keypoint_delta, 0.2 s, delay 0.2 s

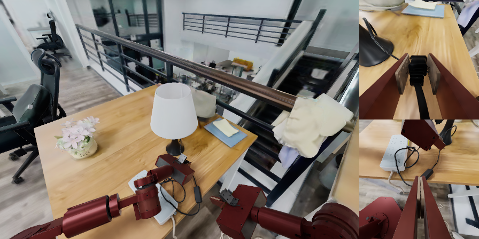R 122 522 212, -55 67 51, 68 0 73, 0. L 35 584 401, 49 60 63, 79 1 -61, 22. Base. Camera 647, 0 63 78, 100 -1 0

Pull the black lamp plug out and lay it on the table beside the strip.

R500500500500500500500500500 L519511482505475515542476489
